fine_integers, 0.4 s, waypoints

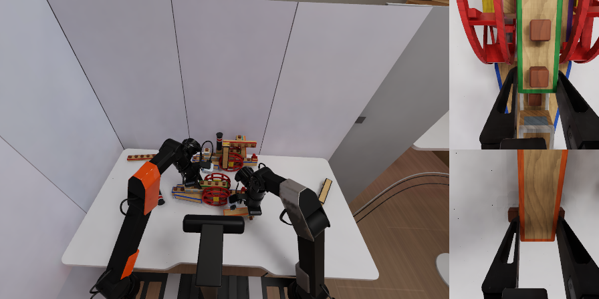R 274 -139 49, 2 4 -100, 99 11 3, 31. L 362 80 100, 0 -40 -92, -100 1 0, 31. Camera -100 -13 808, 70 -1 -72, 3 -100 4
27430,-13852,4918,-20837,-23399,-635,3093,36187,8034,10045,19875,-20030,4168,3135

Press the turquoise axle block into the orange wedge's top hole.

27428,-14118,4829,-21213,-23820,329,0,36171,8067,9777,19900,-20075,3987,30
